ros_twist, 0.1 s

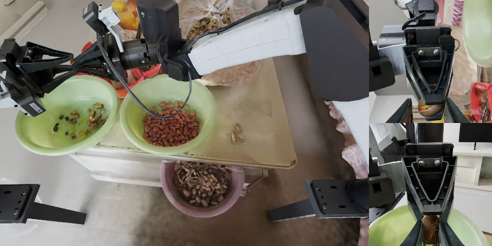R 239 190 181, -24 97 -2, 97 24 -2, 15. L 235 208 184, 24 -97 -1, -1 1 -100, 29. Camera -68 -20 437, 53 -2 -85, -2 -100 1

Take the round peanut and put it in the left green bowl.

right_twist: {linear: {x: -0.001, y: -0.005, z: 0.003}, angular: {x: 0.00, y: 0.00, z: 0.00}}
right_gripper: {position: 0.013}
left_twist: {linear: {x: 0.000, y: 0.000, z: 0.000}, angular: {x: 0.00, y: 0.00, z: 0.00}}
left_gripper: {position: 0.023}
